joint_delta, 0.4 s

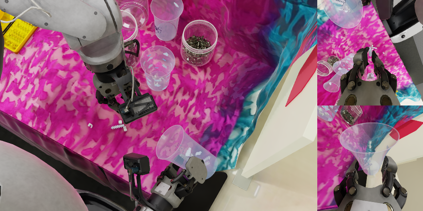R joints -106 -56 41 -108 -146 50 45, 300 -176 115, 99 -11 -12, 3 -61 79, 69. L joints -23 -71 37 -97 29 -42 -15, 319 6 181, -23 -33 -91, -83 56 0, 7. Camera 136 -182 946, 28 15 -95, 48 -88 0

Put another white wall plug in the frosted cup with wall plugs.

R500500500500500500500460 L492484493450189712398493
